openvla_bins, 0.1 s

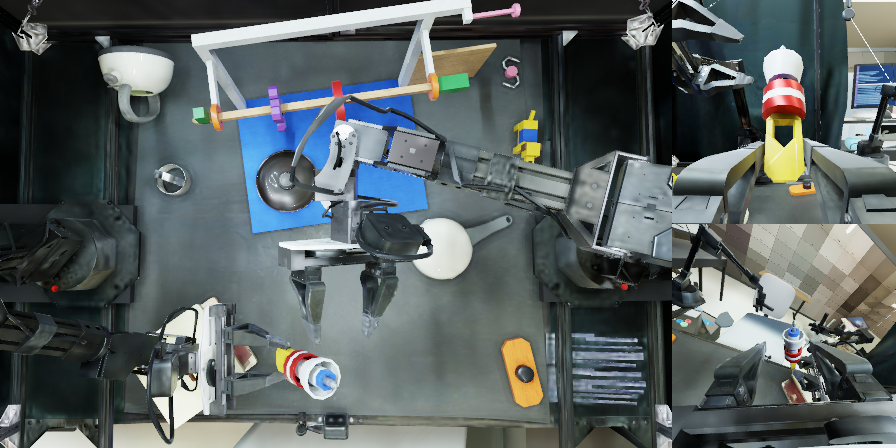R 7 124 519, 1 100 5, -88 3 -47, 62. L -74 187 616, 94 -2 -35, 0 100 -5, 32. Camera 870, -1 -6 -100

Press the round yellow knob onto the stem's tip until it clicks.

133 122 134 137 133 133 254 128 128 128 128 128 128 81
